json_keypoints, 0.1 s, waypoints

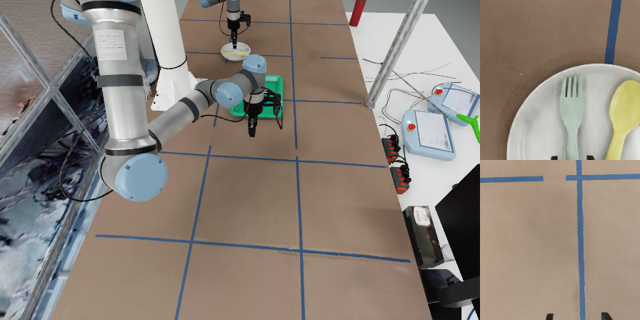R 404 -371 160, 0 -1 -100, 0 -100 1, 47. L 243 431 43, 0 1 -100, 12 -99 -1, 30. Camera 435 -1116 982, -7 58 -81, 100 9 -2
{"right": {"points": [403.7, -370.2, 279.8, 403.7, -337.9, 159.5, 403.5, -404.5, 160.0]}, "left": {"points": [242.6, 430.8, 162.6, 246.2, 406.4, 42.5, 240.0, 456.5, 42.8]}}

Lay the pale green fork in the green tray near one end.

{"right": {"points": [403.7, -370.1, 279.8, 403.8, -338.4, 159.5, 403.5, -403.9, 160.1]}, "left": {"points": [243.5, 430.3, 156.4, 247.0, 406.1, 36.3, 240.9, 456.0, 36.6]}}
